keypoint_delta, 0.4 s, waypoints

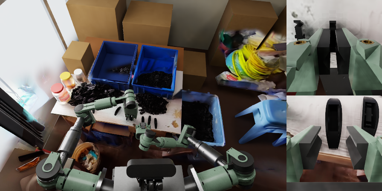R 16 1163 528, -1 70 71, 100 -1 2, 30. L -71 1166 582, 0 100 0, 99 0 -16, 5. Camera 1188, 1 83 56, 100 -1 0

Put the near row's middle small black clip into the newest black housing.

R501501501495501499504501499 L499490500496501502506501500
